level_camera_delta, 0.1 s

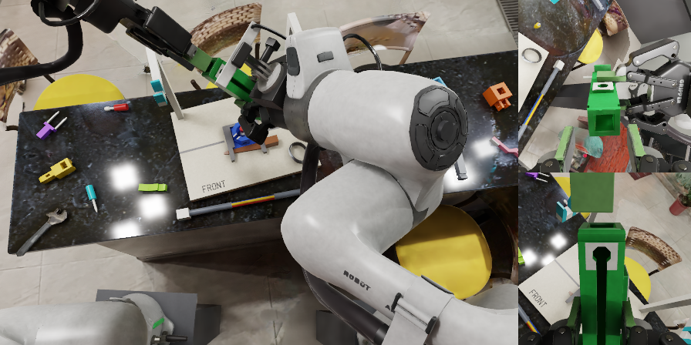R -21 512 308, -49 70 52, 48 -28 83, 33. L -99 453 328, 72 66 -21, 49 -70 -52, 47. Camera 917, -1 95 32, 100 1 0

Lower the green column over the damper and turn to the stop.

R502501498500500500467 L500500500500500500501
